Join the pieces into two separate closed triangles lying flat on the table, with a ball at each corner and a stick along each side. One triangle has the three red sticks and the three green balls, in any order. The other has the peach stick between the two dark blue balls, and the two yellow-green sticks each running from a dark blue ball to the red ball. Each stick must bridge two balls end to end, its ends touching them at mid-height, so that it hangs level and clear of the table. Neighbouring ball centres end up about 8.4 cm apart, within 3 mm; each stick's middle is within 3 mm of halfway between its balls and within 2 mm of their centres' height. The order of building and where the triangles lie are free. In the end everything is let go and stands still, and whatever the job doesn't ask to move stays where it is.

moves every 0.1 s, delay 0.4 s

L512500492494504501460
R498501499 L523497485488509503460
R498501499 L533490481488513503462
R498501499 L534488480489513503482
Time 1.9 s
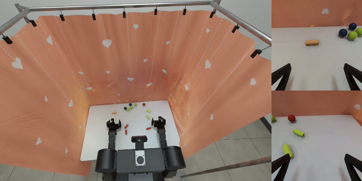C551 R558796395494538592600501506099e575792276 L444797390496538593600500505099e439792269

R498501499 L518490487495508503500
L519490488495509502500
L524494482489511503500
L519491489494509503500
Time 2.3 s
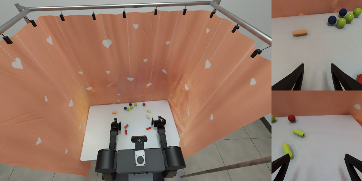C551 R558796395494538592600501506099e575792276 L454799385505555583600501494049e439792269

L519488493496508502500
L519491491493509502500
L522490492494509501500
L515496497496507502500
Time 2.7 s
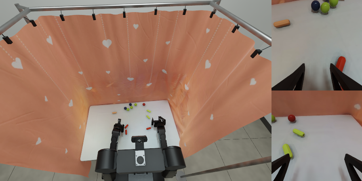C551 R558796395494538592600501506099e575792276 L463799378513567573598501482047e439792270

L512501501496507501500
L509505502496506501500
L505507503496504502500
L503507501496504502500
